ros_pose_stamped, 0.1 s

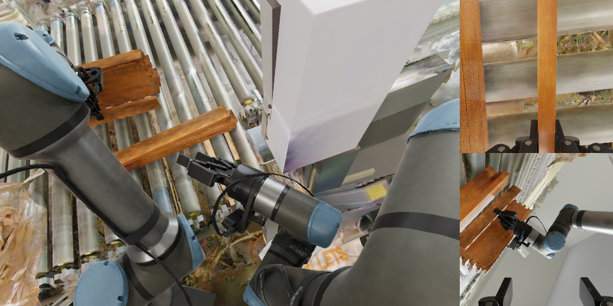R 297 211 243, 25 97 0, -56 15 82, 70. L 483 680 46, -1 0 -100, -87 -50 1, 16. Camera 67 -10 743, 45 24 -86, 27 -96 -13
right_pose: {position: {x: 0.2971, y: 0.2110, z: 0.2427}, orientation: {x: -0.128, y: 0.697, z: 0.640, w: 0.298}}
right_gripper: {position: 0.0700}
left_pose: {position: {x: 0.4829, y: 0.6803, z: 0.0458}, orientation: {x: 0.866, y: -0.501, z: -0.002, w: 0.002}}
left_gripper: {position: 0.0162}

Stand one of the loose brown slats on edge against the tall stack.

right_gripper: {position: 0.0704}
left_pose: {position: {x: 0.4828, y: 0.6801, z: 0.0426}, orientation: {x: 0.865, y: -0.501, z: -0.002, w: 0.002}}
left_gripper: {position: 0.0000}
